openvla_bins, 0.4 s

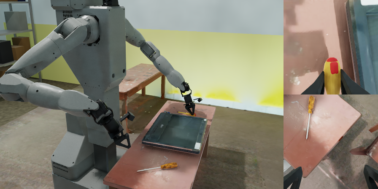R -77 214 1181, 51 72 47, 36 32 -88, 89. L 398 150 2026, 29 96 -4, -44 10 -89, 23. Base. Camera 893, 0 -94 -34

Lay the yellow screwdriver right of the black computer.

128 128 128 128 128 128 252 118 100 90 134 136 124 0 128 128 128
